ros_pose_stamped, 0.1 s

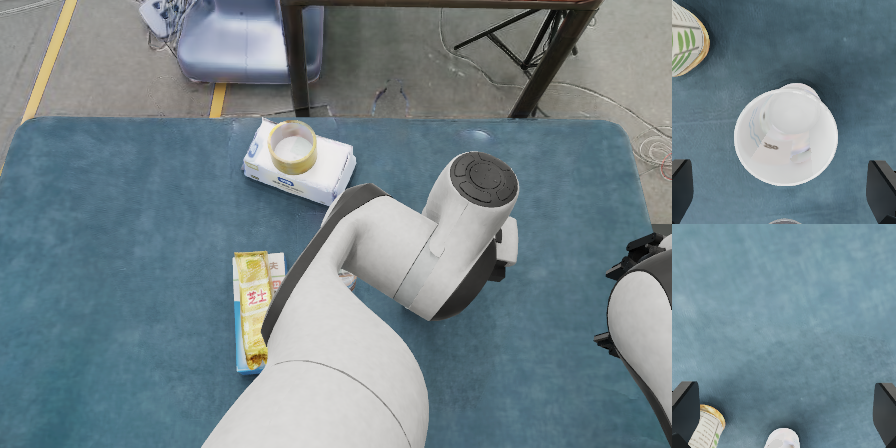R 335 -372 308, 0 0 -100, -91 41 0, 85. L 438 -176 162, 1 -2 -100, -98 18 -2, 85. Camera 224 -14 883, 39 -1 -92, -4 -100 0
right_pose: {position: {x: 0.3347, y: -0.3722, z: 0.3078}, orientation: {x: -0.542, y: 0.840, z: -0.001, w: 0.000}}
right_gripper: {position: 0.0848}
left_pose: {position: {x: 0.4376, y: -0.1761, z: 0.1616}, orientation: {x: 0.639, y: -0.769, z: 0.013, w: 0.001}}
left_gripper: {position: 0.0847}

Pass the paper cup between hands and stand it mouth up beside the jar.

right_pose: {position: {x: 0.3346, y: -0.3721, z: 0.3078}, orientation: {x: -0.542, y: 0.840, z: -0.001, w: 0.000}}
right_gripper: {position: 0.0850}
left_pose: {position: {x: 0.4354, y: -0.1721, z: 0.1568}, orientation: {x: 0.639, y: -0.769, z: 0.000, w: 0.000}}
left_gripper: {position: 0.0845}
